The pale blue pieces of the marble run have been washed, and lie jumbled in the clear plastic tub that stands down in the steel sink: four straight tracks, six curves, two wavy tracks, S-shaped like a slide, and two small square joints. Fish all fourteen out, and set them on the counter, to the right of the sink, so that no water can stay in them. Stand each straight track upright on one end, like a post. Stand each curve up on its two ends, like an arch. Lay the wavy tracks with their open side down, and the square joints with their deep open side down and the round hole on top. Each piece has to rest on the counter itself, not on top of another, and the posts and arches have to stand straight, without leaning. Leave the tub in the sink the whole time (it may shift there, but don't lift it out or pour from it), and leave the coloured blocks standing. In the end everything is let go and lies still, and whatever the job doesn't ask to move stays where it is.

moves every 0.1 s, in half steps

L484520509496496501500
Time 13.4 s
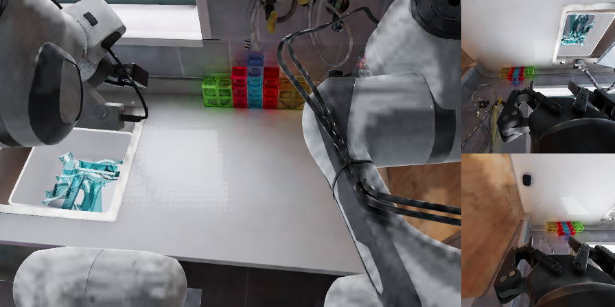C558 R549632362505588547400501509087e550587212 L437630372504587549401498512087e436589222

L469542517492494502500
L453560526488490503500
L443570533487490506500
L438574538485488506500
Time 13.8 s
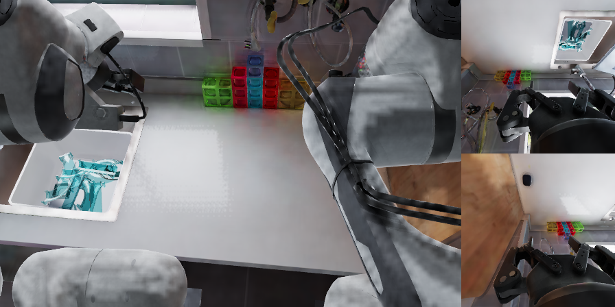C558 R549632362505588547400501509087e550587212 L432638374501590543400497508087e437585226

L436574539485490506500
L435574541486490508500
L435574541486490508500
L435572541486488508500
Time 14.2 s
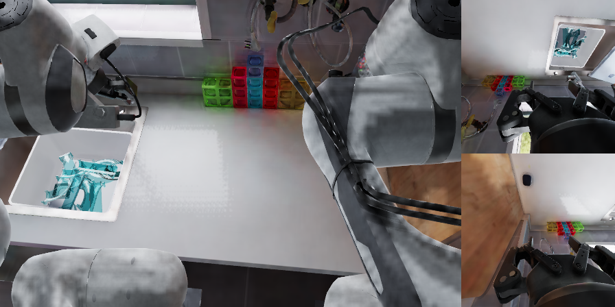C558 R549632362505588547400501509087e550587212 L424649378497593536400495503087e439576236

L435570541486488508500
L433568544488488508500
L433566544488488508500
L434566546488486508500
